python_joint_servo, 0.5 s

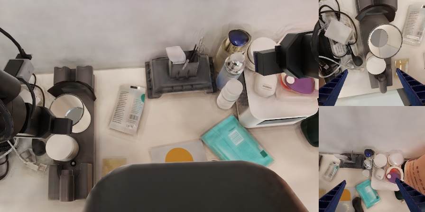R joints 41 -120 -95 -128 -111 82 -35, 340 -213 323, 55 11 -83, 16 -99 -2, 103. L joints 42 124 59 -137 108 67 34, 262 232 138, 11 -5 -99, -9 -100 4, 103. Camera 134 -5 741, 27 -1 -96, -3 -100 0
right.servo_j([0.713, -2.094, -1.665, -2.242, -1.937, 1.423, -0.615])
right.gripper.move(0.103)
left.servo_j([0.726, 2.164, 1.024, -2.393, 1.889, 1.164, 0.590])
left.gripper.move(0.103)

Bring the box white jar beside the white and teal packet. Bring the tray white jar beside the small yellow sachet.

left.servo_j([0.756, 2.303, 1.024, -2.390, 1.950, 1.162, 0.474])
